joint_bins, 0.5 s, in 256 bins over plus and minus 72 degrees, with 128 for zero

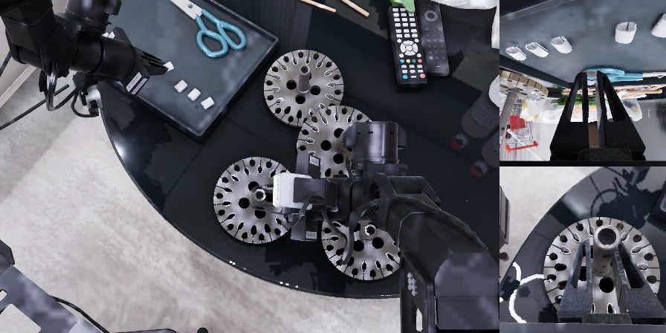R joints 34 155 -113 23 55 -85, 326 87 88, -36 80 -48, 83 51 22, 17. L joints 11 137 -45 -43 -26 -154, 424 359 52, 58 -26 -77, 41 91 0, 8. Camera 142 -25 777, 29 21 -93, 58 -82 0

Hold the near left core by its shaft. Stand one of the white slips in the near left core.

128 128 128 128 128 128 20 128 128 128 127 128 149 5
